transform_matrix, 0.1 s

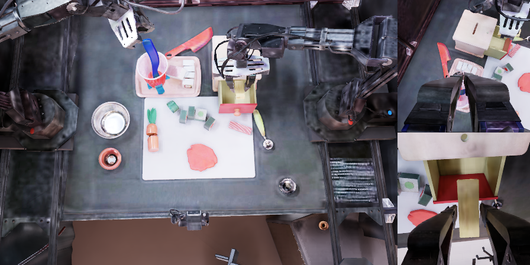R 45 -144 154, -19 -7 -98, -1 -100 7, 27. L 135 93 346, 21 -59 -78, -94 -33 0, 0. Camera -307 -7 1070, 24 -1 -97, -3 -100 1
right matrix: 0.982 -0.008 -0.187 0.045 -0.021 -0.997 -0.071 -0.144 -0.185 0.074 -0.980 0.154; gripper: 0.027
left matrix: 0.256 -0.944 0.207 0.135 -0.741 -0.330 -0.586 0.093 0.621 -0.003 -0.784 0.346; gripper: 0.000

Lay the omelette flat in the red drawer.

right matrix: 0.979 -0.023 -0.203 0.047 -0.039 -0.997 -0.074 -0.145 -0.200 0.080 -0.976 0.146; gripper: 0.013
left matrix: 0.256 -0.944 0.208 0.135 -0.741 -0.330 -0.585 0.093 0.621 -0.004 -0.784 0.346
